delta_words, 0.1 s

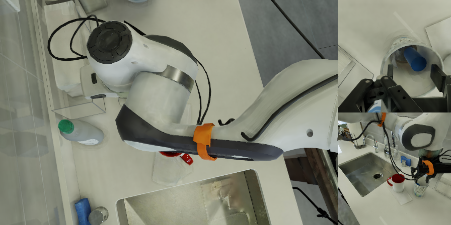R -85 764 175, 1 100 0, 84 -1 -54, 54. Camera 889, 0 99 17, 100 0 0

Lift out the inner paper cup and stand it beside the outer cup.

R down 9 tipaway 0 open 1
